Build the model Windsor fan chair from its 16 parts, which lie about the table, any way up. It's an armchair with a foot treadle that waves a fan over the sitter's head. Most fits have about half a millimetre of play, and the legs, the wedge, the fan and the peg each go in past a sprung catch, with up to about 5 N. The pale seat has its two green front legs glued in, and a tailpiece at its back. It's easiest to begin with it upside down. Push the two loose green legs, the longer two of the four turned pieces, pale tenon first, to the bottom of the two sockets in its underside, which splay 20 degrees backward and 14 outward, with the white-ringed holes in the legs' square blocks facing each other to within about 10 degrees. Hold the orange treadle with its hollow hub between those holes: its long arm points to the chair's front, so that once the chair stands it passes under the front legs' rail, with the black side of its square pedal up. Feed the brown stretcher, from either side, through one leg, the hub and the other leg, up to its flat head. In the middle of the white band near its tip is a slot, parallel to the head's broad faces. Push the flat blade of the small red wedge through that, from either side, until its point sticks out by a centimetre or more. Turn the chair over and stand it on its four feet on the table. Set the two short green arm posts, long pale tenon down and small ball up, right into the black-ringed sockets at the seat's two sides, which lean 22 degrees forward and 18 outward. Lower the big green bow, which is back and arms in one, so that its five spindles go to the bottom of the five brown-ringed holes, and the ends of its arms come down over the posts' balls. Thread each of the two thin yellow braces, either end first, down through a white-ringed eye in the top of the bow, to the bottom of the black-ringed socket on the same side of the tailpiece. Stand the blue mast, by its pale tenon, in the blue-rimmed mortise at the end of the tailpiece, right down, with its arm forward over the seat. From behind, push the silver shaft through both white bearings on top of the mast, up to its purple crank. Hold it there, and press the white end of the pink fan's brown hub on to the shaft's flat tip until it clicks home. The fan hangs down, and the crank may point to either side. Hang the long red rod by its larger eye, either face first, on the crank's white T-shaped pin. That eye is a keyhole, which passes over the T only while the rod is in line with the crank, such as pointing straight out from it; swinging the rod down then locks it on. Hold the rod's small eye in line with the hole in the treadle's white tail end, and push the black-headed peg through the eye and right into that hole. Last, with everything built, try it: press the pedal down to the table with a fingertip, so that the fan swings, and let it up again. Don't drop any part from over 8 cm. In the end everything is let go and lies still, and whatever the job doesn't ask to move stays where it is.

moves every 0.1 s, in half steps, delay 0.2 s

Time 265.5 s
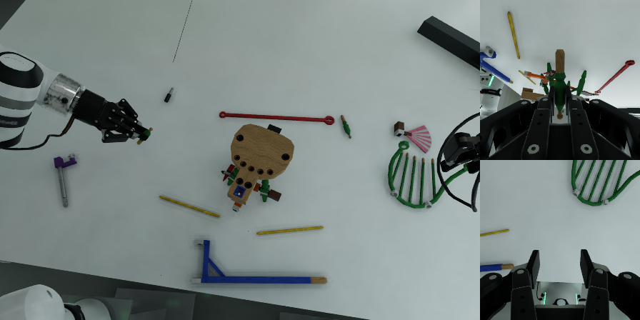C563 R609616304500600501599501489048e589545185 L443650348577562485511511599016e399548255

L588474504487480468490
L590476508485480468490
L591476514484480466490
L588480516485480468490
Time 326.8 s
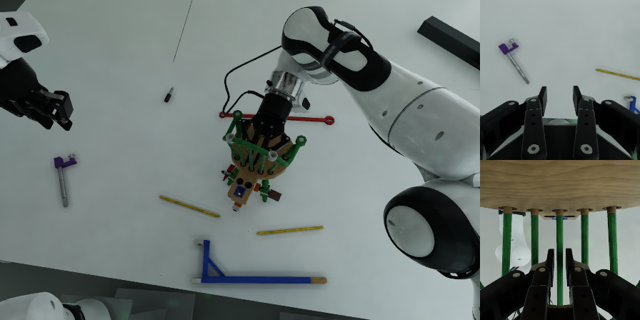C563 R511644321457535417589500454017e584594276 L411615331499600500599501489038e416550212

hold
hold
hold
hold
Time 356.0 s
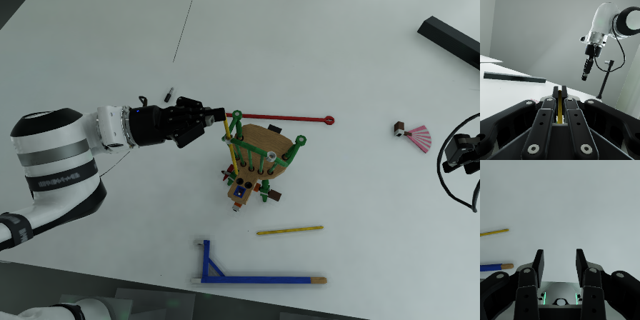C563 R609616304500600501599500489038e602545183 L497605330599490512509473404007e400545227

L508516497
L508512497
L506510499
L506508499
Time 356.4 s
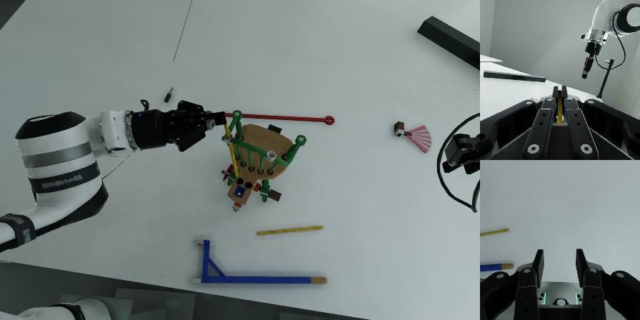C563 R609616304500600501599500489038e602545183 L497607329599490512509473404007e400545228

L504504501
L504502501
L504500501
L504498501
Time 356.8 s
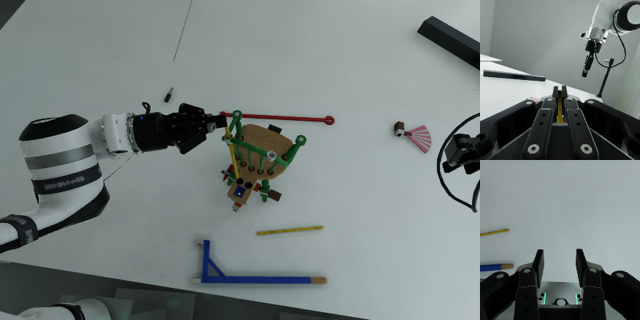C563 R609616304500600501599500489038e602545183 L497609329599491512509473404007e400545229

L504498501
L504498501
L503498504
L501498506
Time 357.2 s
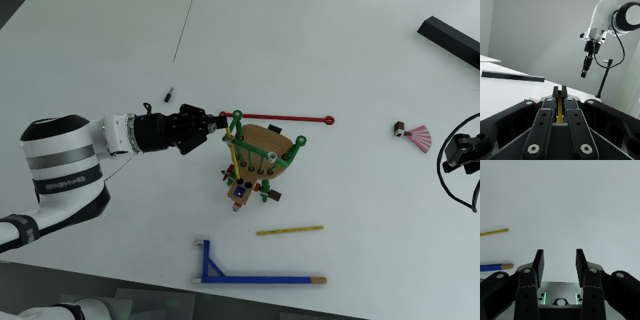C563 R609616304500600501599500489038e602545183 L498609328599489511508473404007e401545230

L499496506
L499494506
L499494506
L499496504
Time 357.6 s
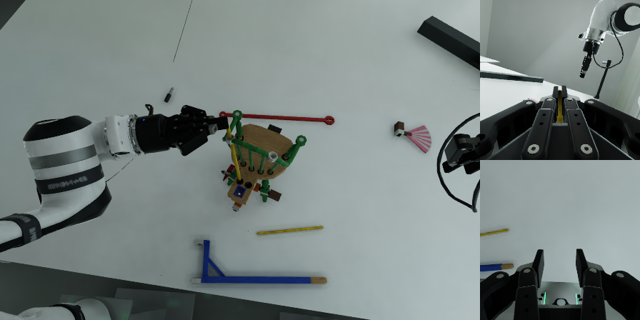C563 R609616304500600501599500489038e602545183 L498609328599489510507473404007e401545231

L499498504
hold
hold
hold
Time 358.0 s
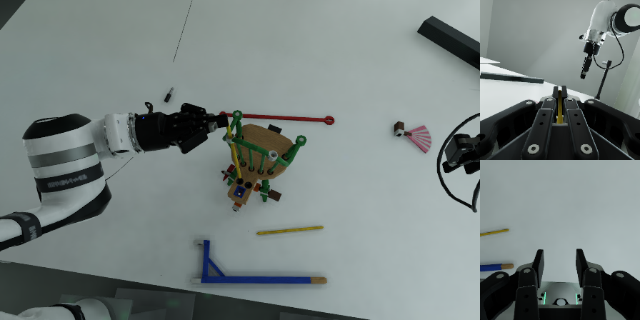C563 R609616304500600501599500489038e602545183 L498608329599488510507473404007e401545231

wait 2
L500506498
L501512496498502502493
L503514495
L503516495
L503516495
L503514495
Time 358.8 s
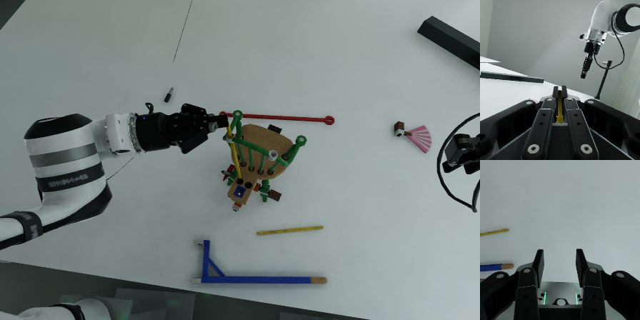C563 R609616304500600501599500489038e602545183 L498609329599488511507473404007e401545232

L501512496
L501510496
L501508496
L501508496
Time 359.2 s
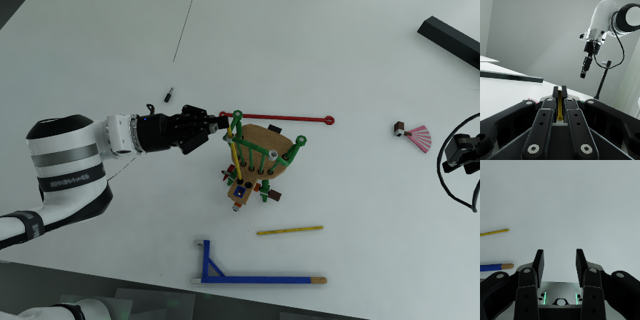C563 R609616304500600501599500489038e602545183 L498610329599488510507472404007e401545233

L501508496
L501508496
L501508496
L499508496
L499510496
L499506496
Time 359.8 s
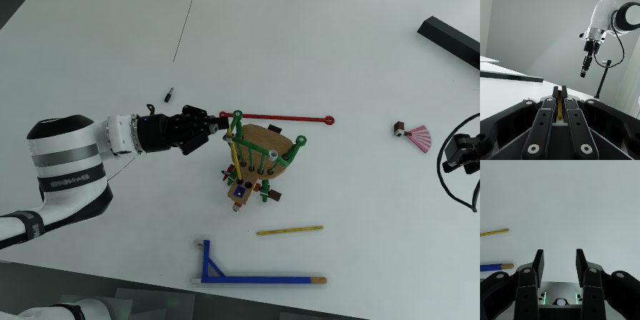C563 R609616304500600501599500489038e602545183 L498610329599489510506472404007e401545233

L500502498
hold
hold
hold
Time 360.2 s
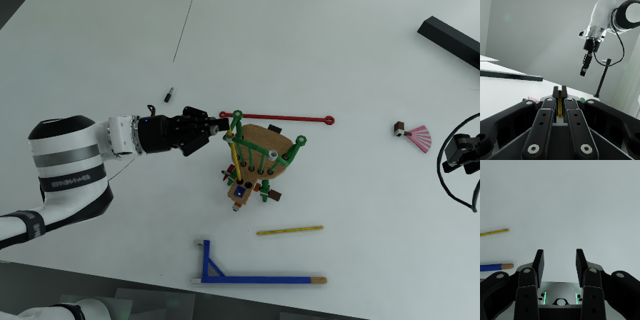C563 R609616304500600501599500489038e602545183 L499611329599489510506473404007e401545233

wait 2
L500502498
L502506498
L501510496
L501512496
L501512496
L501512496
L503512495
L501514496
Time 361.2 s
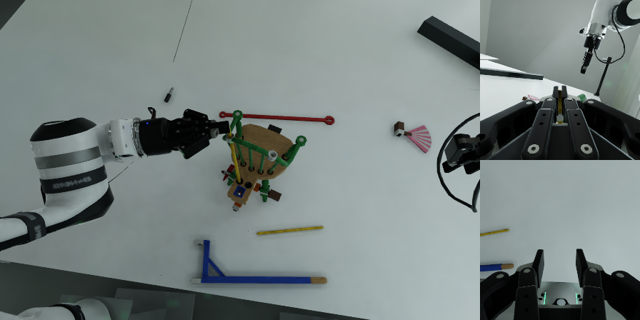C563 R609616304500600501599500489038e602545183 L499613328599490510507473404007e402545233

L501516496
L501516496
L501512496
L502510498
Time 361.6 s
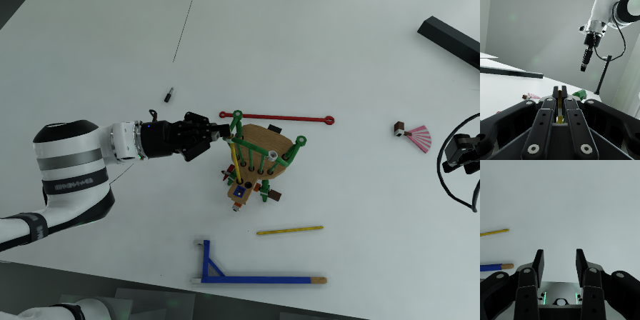C563 R609616304500600501599500489038e602545183 L499615328599491509507473404007e402545234

L503514495
L503516495
L503516495
L503516495
L503516495
L503516495
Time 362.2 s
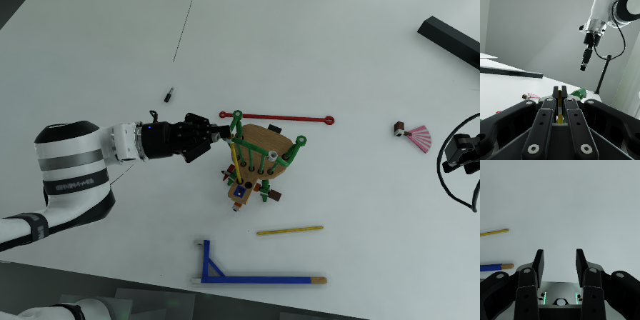C563 R609616304500600501599500489038e602545183 L499616327599491509506473404007e402545235

L503516495
L501516496
L501516496
L501518496
L501518496
L502508498498498500493
L500500498500500500493
hold
hold
L500500498500500500514
L500500498500500500512
L500500498500500500512
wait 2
